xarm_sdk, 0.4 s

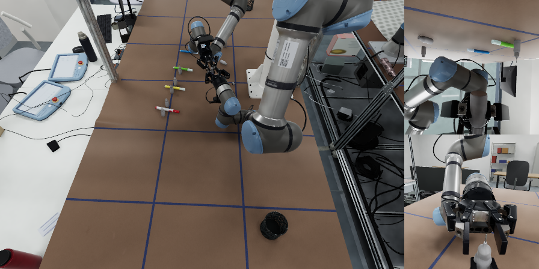R 364 86 160, -31 88 -36, 94 33 0, 20. L 360 100 189, 33 -94 -4, 95 33 -1, 40. Camera 383 1114 1006, 2 -57 -82, -100 -3 0
right.set_servo_cartesian([363.9, 85.9, 159.7, 179.5, -68.9, 109.6])
right.set_gripper_position(191)
left.set_servo_cartesian([359.7, 99.8, 188.5, -157.3, 87.8, 131.7])
left.set_gripper_position(386)

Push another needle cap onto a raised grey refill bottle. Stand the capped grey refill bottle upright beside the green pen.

right.set_servo_cartesian([364.8, 85.6, 160.1, 179.4, -68.9, 109.7])
right.set_gripper_position(0)
left.set_servo_cartesian([357.2, 106.8, 203.6, -154.9, 88.0, 134.1])
left.set_gripper_position(389)
